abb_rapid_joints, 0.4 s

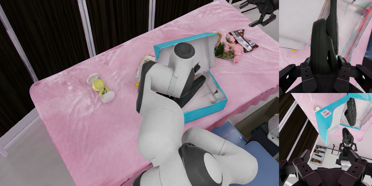R joints 7 -37 -25 -147 47 112 11, 406 -213 420, 30 80 -53, -94 16 -29, 85. L joints 118 53 -124 -163 51 130 -16, 361 159 225, 20 -13 -97, -96 -24 -16, 53. Camera -154 637 1213, 48 -28 -84, -51 -86 0
T_ROB_R: MoveAbsJ [7.2,-37.0,-25.3,-147.2,47.1,111.9,11.5], vmax, fine, tool0;
T_ROB_R: g_MoveTo 84.7;
T_ROB_L: MoveAbsJ [118.4,52.6,-123.6,-162.9,51.5,130.1,-16.4], vmax, fine, tool0;
T_ROB_L: g_MoveTo 53.0;

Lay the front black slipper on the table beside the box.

T_ROB_R: g_MoveTo 84.8;
T_ROB_L: MoveAbsJ [126.2,59.7,-120.0,-164.8,54.0,127.3,-6.3], vmax, fine, tool0;
T_ROB_L: g_MoveTo 13.2;
